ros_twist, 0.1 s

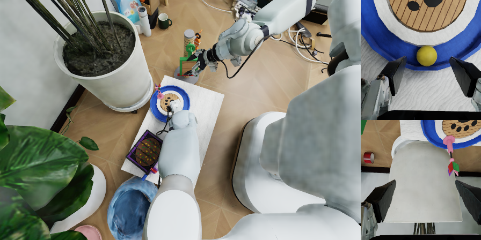R 479 -243 450, 68 7 -73, -10 100 0, 80. L 465 -45 272, 25 -32 -91, -79 -61 0, 59. Camera 357 189 1068, 10 -27 -96, -94 -33 0

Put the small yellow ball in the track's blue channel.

right_twist: {linear: {x: 0.000, y: 0.000, z: 0.000}, angular: {x: 0.00, y: 0.00, z: 0.00}}
right_gripper: {position: 0.081}
left_twist: {linear: {x: 0.007, y: 0.002, z: 0.079}, angular: {x: 0.02, y: 0.00, z: -0.06}}
left_gripper: {position: 0.080}
